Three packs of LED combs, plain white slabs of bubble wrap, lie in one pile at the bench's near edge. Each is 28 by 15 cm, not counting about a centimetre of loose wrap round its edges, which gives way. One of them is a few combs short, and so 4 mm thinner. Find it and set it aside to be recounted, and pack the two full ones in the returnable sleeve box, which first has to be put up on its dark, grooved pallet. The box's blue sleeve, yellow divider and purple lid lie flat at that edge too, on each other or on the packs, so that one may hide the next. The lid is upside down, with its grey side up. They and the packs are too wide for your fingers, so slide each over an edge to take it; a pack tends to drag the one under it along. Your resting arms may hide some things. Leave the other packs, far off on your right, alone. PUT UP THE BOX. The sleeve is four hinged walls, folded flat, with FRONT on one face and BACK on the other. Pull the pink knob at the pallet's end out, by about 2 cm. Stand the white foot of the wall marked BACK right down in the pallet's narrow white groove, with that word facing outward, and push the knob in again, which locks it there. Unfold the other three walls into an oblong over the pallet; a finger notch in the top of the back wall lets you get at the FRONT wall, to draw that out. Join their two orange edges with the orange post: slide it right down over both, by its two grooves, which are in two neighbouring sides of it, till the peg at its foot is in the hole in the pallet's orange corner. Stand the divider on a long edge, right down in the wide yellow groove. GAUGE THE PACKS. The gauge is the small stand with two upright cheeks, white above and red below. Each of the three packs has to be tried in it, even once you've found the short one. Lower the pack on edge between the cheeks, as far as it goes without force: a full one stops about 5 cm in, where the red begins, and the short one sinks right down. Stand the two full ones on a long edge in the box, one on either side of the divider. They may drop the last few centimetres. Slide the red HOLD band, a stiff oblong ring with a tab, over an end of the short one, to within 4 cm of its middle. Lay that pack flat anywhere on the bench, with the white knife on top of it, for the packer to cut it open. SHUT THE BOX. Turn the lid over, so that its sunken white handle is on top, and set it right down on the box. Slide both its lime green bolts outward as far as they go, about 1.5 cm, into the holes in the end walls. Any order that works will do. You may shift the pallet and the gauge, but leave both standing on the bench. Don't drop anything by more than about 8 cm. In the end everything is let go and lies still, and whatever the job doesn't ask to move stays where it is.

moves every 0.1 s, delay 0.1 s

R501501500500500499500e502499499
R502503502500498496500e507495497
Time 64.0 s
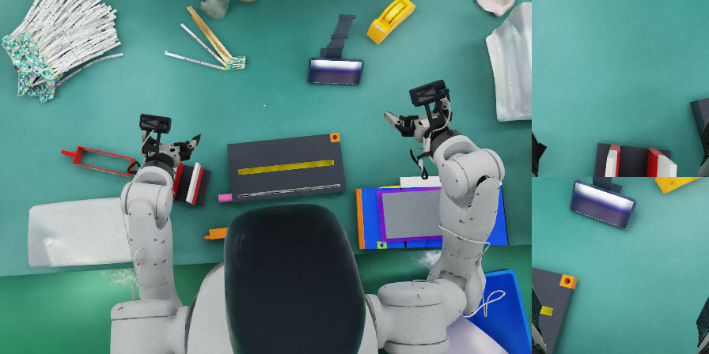C581 R581745337473557578594499533121e609758228 L437775329509560580599501489121e432769206

R504507503500496492500e514488495
R506513504500495488500e521482492
R506518504500492484500e526475490
R506524503498489482500e529468490
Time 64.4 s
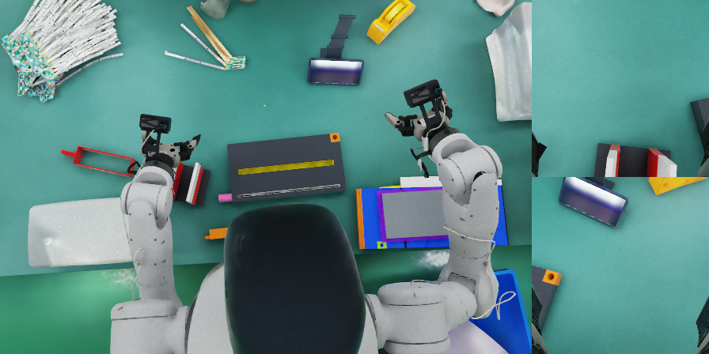C581 R582748339475558577591487539121e614753226 L437775329509560580599501489121e432769206

R506529501497487480500e531460491
R506535497495485479500e532453493
R506542491493482478500e530446496
R508547484491479479500e527441499
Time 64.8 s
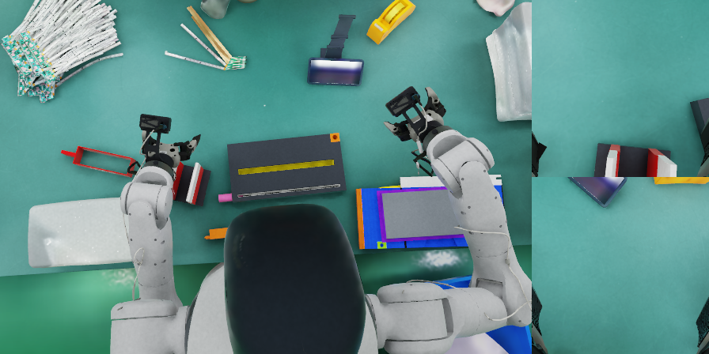C581 R583761339477568570571463560121e627734224 L437775329509560580599501489121e432769206

R510551476487478480500e522437504
R514553468484478481500e516435511
R518551461483477482500e509433516
R524548454480478484500e503434520
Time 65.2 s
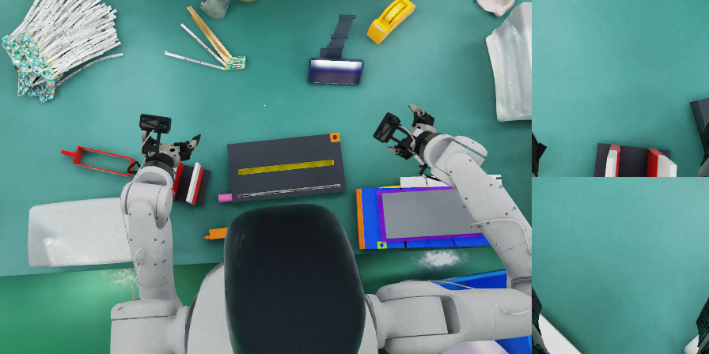C581 R587781327476584548537462585121e633710228 L437775329509560580599501489121e432769206

R526544448478480486500e496434527
R532533448478483488500e489427533
R541522448477485487500e483436535
R539516448477488489500e480453532
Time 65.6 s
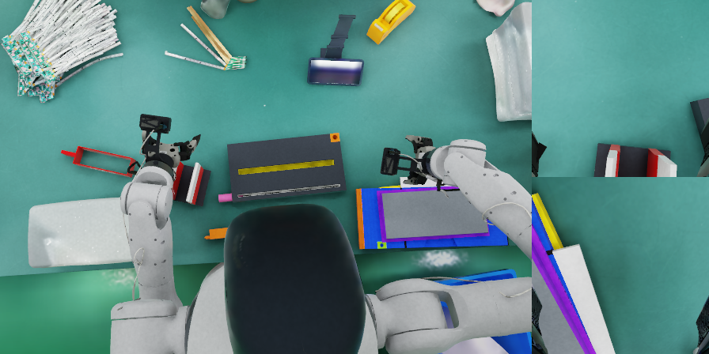C581 R598795306483598514508487599121e630687237 L437775329509560580599501489121e432769206

R537508453479490490500e478461530
R534501459481492491500e477467528
R531496466484494492500e478474525
R526493474487496493500e481480520
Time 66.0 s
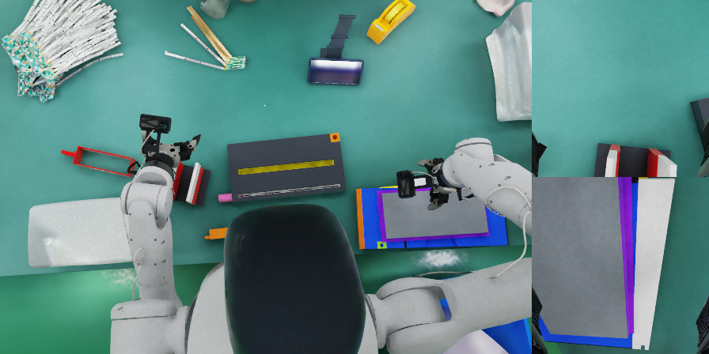C581 R611797289494599486496514599121e622674248 L437775329509560580599501489121e432769206

R519493482490497494500e485487515
R511496490494498496500e490492510
R505499496e496497504
R502500499
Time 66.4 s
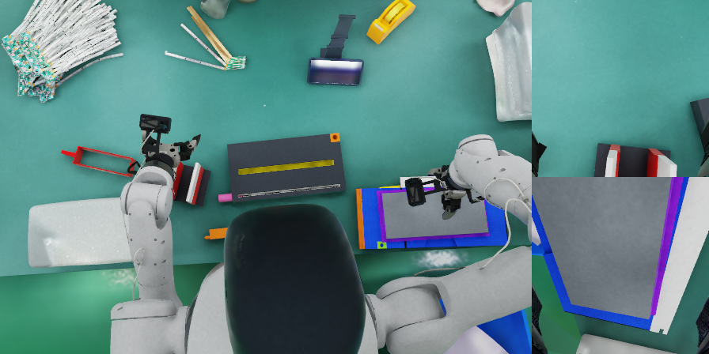C581 R616795284500597477494523597121e617669252 L437775329509560580599501489121e432769206

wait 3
L499500500e499500500
L497502499500500501500e495499498
L492504497499501502500e489498496
L489507495499502503500e483496495
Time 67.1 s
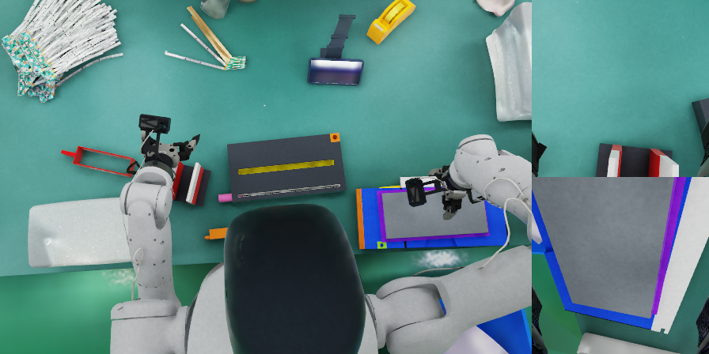C581 R616795284501597477494523597121e617669252 L436776329509560580599502488121e430769205

L484509494498502505500e478495493
L481511492498502506500e473492492
L478510492498503507500e469490491
L476511490497503507500e465486491
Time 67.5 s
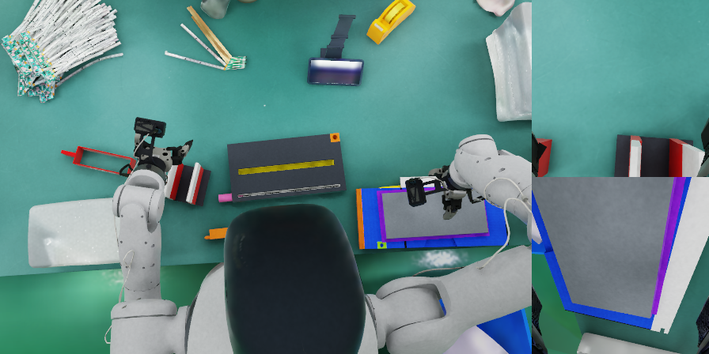C581 R616795284501597477494523597121e617669253 L429779326507562578598509484121e420766201

L474509490497504508500e461482491
L472509489496505509500e459478491
L470508488496505509500e457473492
L470505488496506510500e456468493
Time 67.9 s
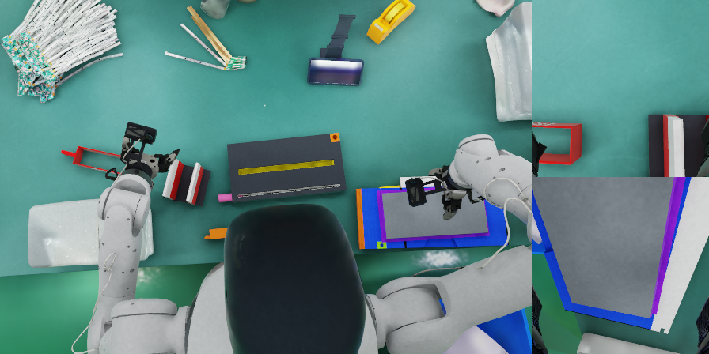C581 R616795284501597477494523597121e617669253 L421782322506566575596517478121e406759198

L471504489495506510500e456463495
L473501490495507510500e457459499
L475499490495508510500e459454502
L477497491494508511500e462449506
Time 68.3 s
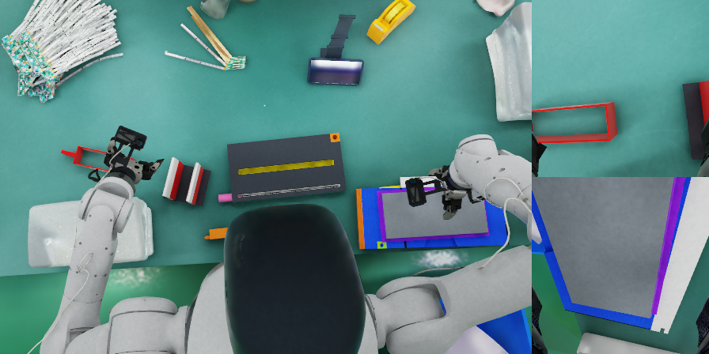C581 R616795284501597477494523597121e617669253 L409782317504572570590528466121e387741196

L481495493494509511500e465445511
L486493495494510510500e470442516
L490493496493510510500e475440521
L495493498493510510500e481440526
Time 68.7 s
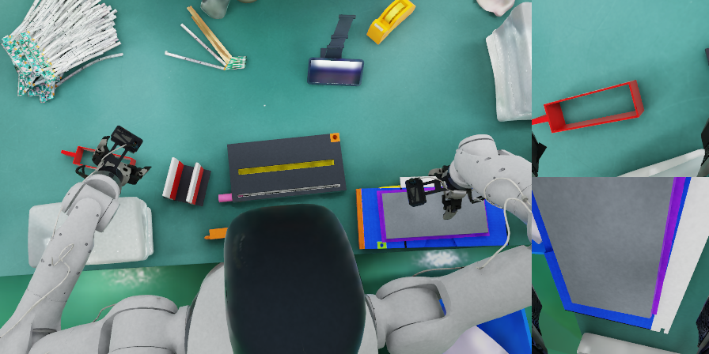C581 R616795284501597477494523597121e617669253 L404779314503579562580535451121e375718202

L501493499493511509500e488440530
L506494500492512508500e494440535
L512496500491512508500e501442540
L520500499491512508500e508445544
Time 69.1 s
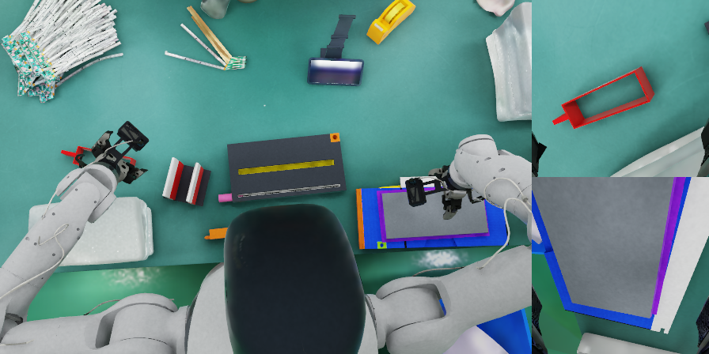C581 R616795284501597477494523597121e617669253 L408777314504585552566536435121e371695215

L521500499492512508500e515449544
L527503499492513507500e521455546
L531507496491512506500e527460547
L535510494491512505500e532465547
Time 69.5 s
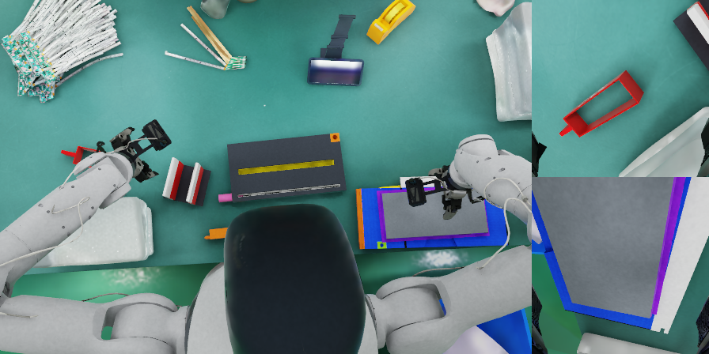C581 R616795284501597477494523597121e617669253 L419778313505592540551532420121e378676233

L537512492491512505500e536471546
L538515488491512505500e539477544
L539517485491511504500e541483541
L538518482491510504500e542488538
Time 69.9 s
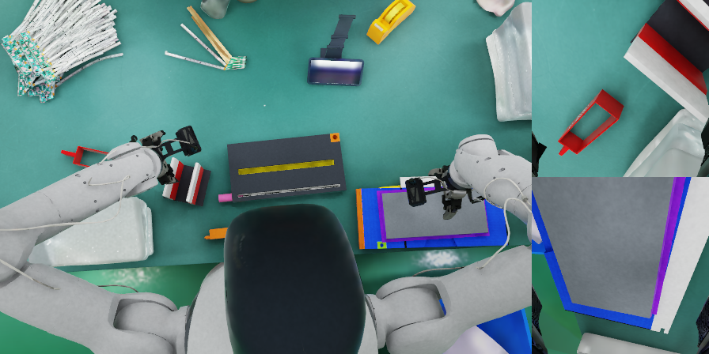C581 R616795284501597477494523597121e617669253 L434784309505596527536523410121e392666251

L538519481491510503500e543492535
L537519479491510502500e543495531
L534519477492509503500e542498527
L531519476493508502500e540501523
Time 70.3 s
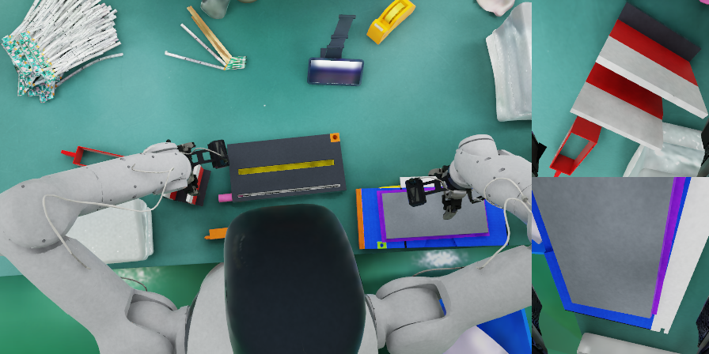C581 R616795284501597477494523597121e617669253 L449791301505599514523513404121e408663264

L529518475493508502500e536503519
L524516477494506502500e533504516
L522514479495505501500e529504512
L517511482495505501500e524504509
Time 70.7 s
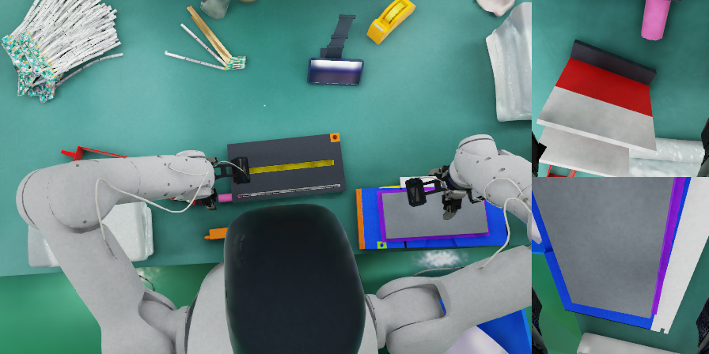C581 R616795284501597477494523597121e617669253 L459797292504600506515505401121e420664271

L514509485496504501500e519504507
L511507489498503500500e514503505
L507504493e508502503
L502502497e503501501
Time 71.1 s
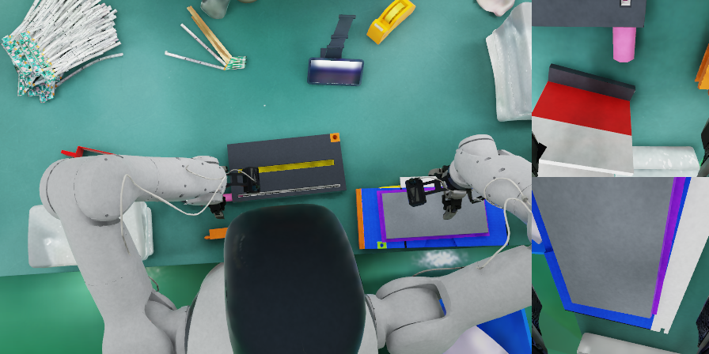C581 R616795284501597477494523597121e617669253 L464800287503600501510501401121e427665274

L501501498
hold
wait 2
R501510500501500500477 L500508499499500500472
R501521501501500500477 L500515499499500500472
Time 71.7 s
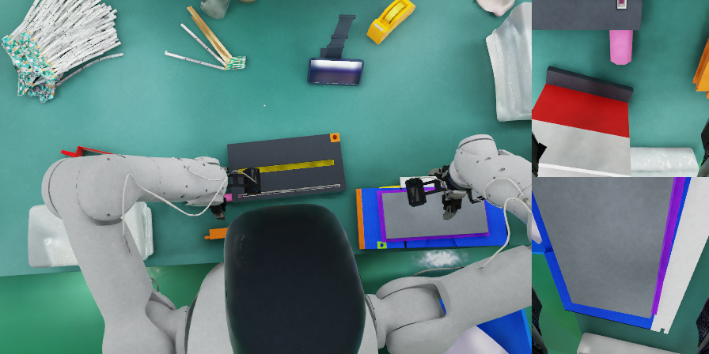C581 R616796284501597477494523597117e617670253 L465800287504600501510500401116e428666275

R500527499500500501462e496514520 L499518500499499501460
R500528499499500501474e493514523 L500518500500499501468
R503522498499500499480 L500523500500500500460
R501518499500500500493 L499527500500500500473
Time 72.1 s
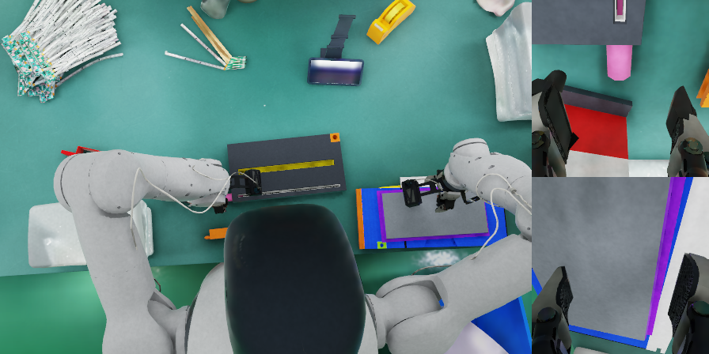C581 R617806285501598478494522597073e616675259 L465809286504600500511500401058e430673278

R500510494 L498526500500500501485
R500504489e496497504 L499523500
R500501481e496492500 L499514501500500500464
R501499475 L501507500500500500464
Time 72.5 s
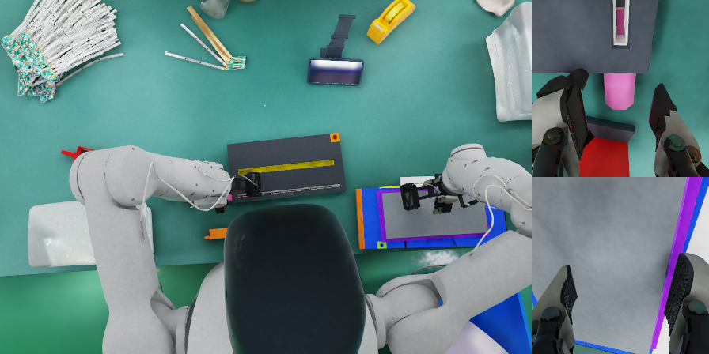C581 R617809281500598478494522597071e616676260 L464817286502600500511500401031e432679281

R501500472 L502502500500500499477
R500500472 L502501500500500499487
R500500475 L502501500500500499487
R499500478 L502501500500500499487
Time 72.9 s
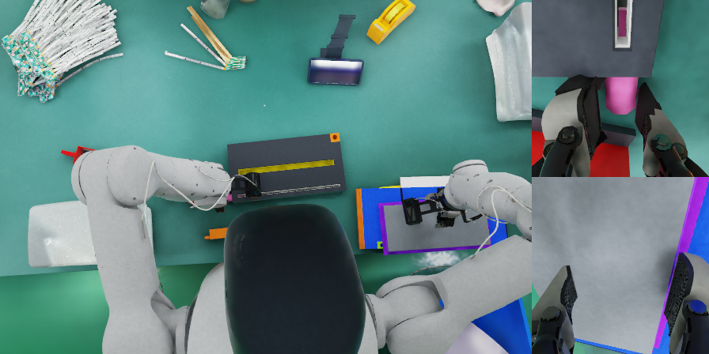C581 R618808271500598478493522597071e616672256 L464817287502600500511500401021e432680281

R499485488 L499501499
R499470496501501501500 L496501499
R501462503503500501500 L494501499
R502474502 L493501499
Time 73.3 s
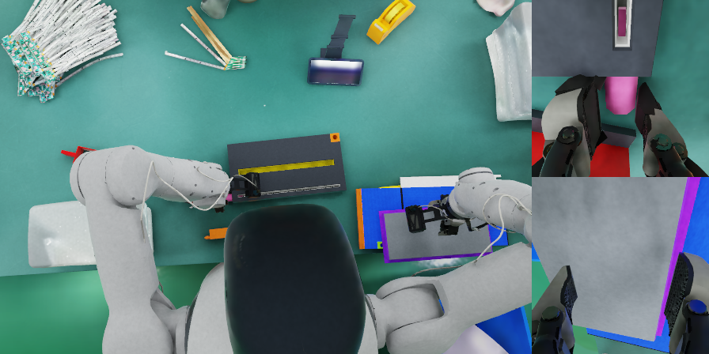C581 R617799268498598479493521598071e614665252 L464817287504600500511500401021e431680281

R502474498504500501500 L491501499
R502469492505501502500 L489501499
R504464491507501501500 L488501499
R503474495505501501500 L491501499
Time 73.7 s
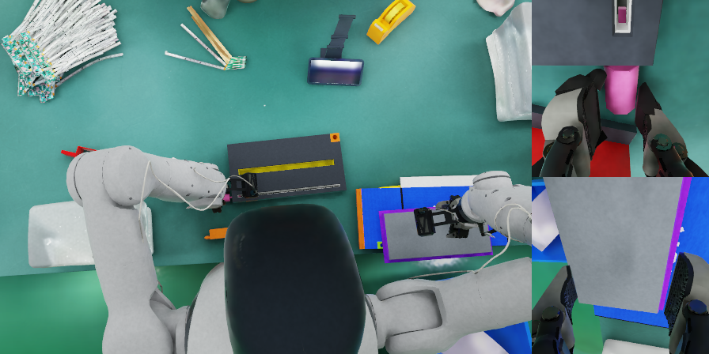C581 R618788266496599485493515599071e610654243 L462817286504600500511500401021e430680281

R504475492506501501500 L494501499
R505471487508501501500 L495501499
R506466484509502501500 L495501499
R504476489507502501500 L495501499
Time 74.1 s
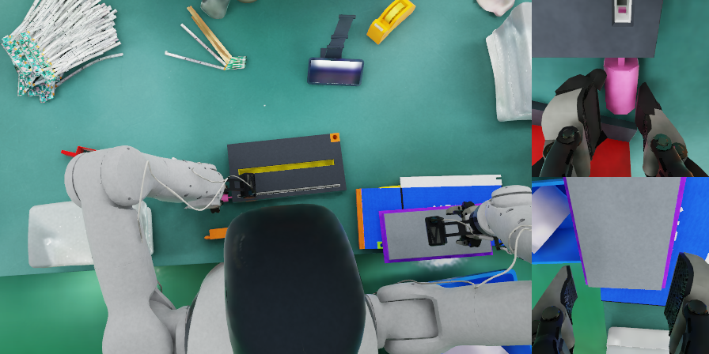C581 R620777262493600495493505600071e604646231 L461817286504600500511500401021e429679280

R504478487509502501494 L496500499499500501520
R503474482512502502494 L496500499499500501520
R505471480513503502500 L497499500500500501515
R505473478516503502500 L499499502
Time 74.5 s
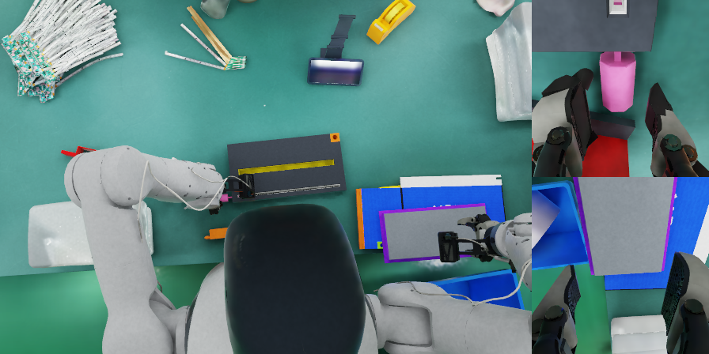C581 R621767256490599509495490599065e596640217 L460818286503600500511499401039e429679280

R504475475518503502500
R502485483512503501500
R501490486511502501500 L500484501500498500500
R499491484515501501500 L500469501499496499500
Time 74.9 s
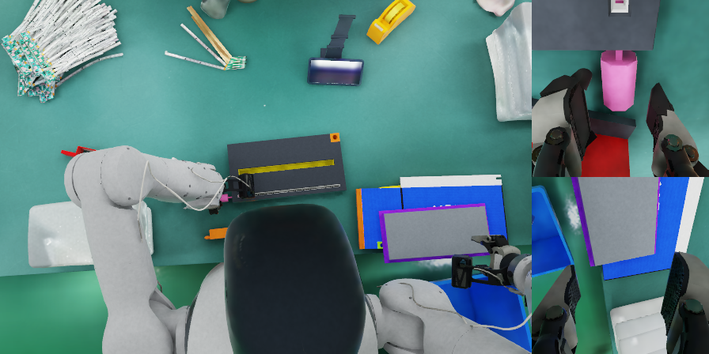C581 R622760248487595529496471596065e589638202 L460816286502600499512499401039e428677280

R500492484513502501500 L502472502500497498500
R499497484514502501494 L502484504499492498500
R500499481518501501494 L502490503496485497500
R500505479520503502495 L502491505497482496492
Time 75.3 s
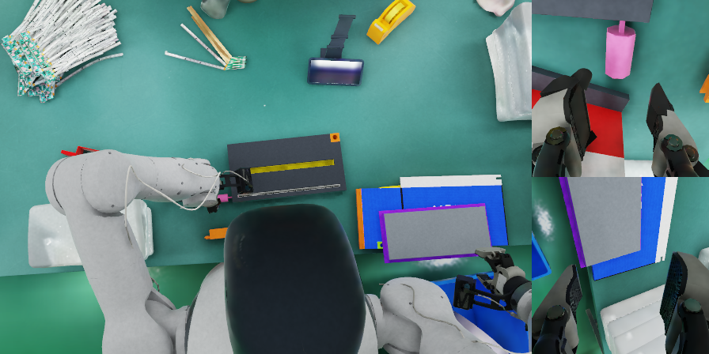C581 R622758241486586549497450587060e587642190 L460808286506600496525495403039e424672276

R500511480520504501500 L501492506498482496492
R497520482520503501500 L502493503498483496491
R496525484520503502500 L502493502499482496495
R496532489519503502500 L503494500500483496493
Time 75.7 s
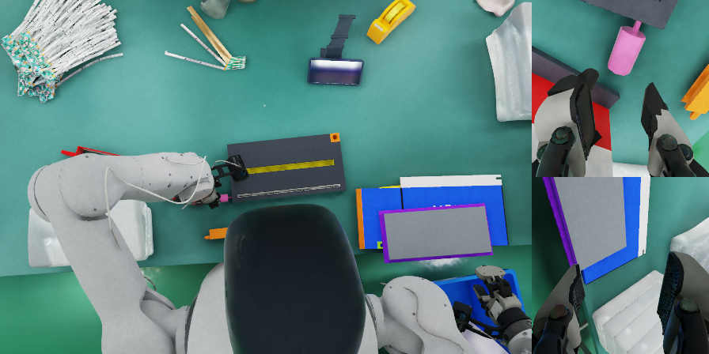C581 R623764234486569571500428569058e590654175 L460805287512599497549491413029e417672274

R496536493518503501500e516555463 L503495499500485496495
R496529497514502501500e510546472 L503497499499489497500
R497528501512501501500 L503498500500490498495
R497533503512501500500 L504498500500489498495
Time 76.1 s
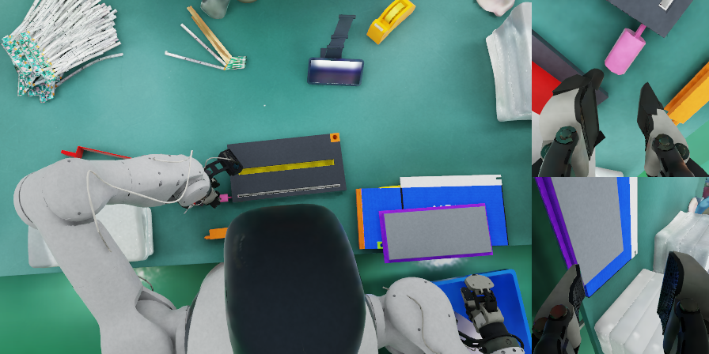C581 R622776231487553584502416554058e595673163 L461804288516599500564490424023e412672272

R497537504513501500500 L504498498500489497500
R497524504509501500500e492546481 L503499499500493498500
R498524507508501499500e486548483 L503500498500493498500
R501528509510502498500 L503500499500491498500
